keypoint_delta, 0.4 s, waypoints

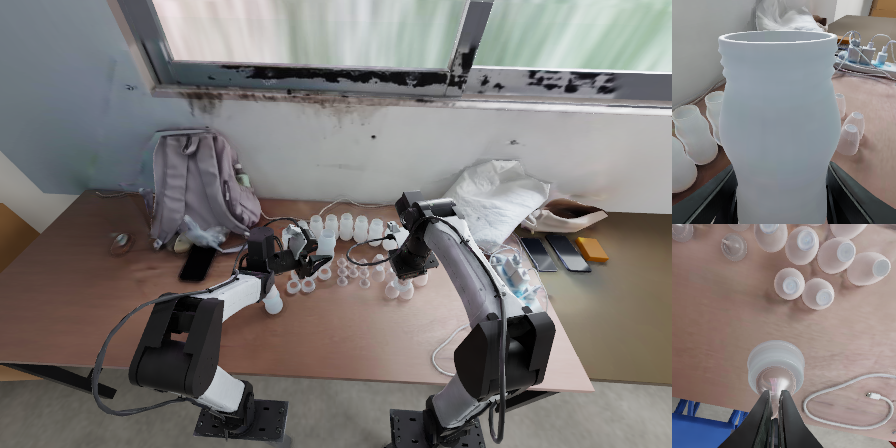R 174 604 377, -2 100 9, 97 0 24, 7. L -38 620 465, 87 23 44, 46 -1 -89, 50. Camera 799, 0 74 68, 100 0 0

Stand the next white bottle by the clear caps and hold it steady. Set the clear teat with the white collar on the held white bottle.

R520486483505499509495498507 L547513466481500536519500463
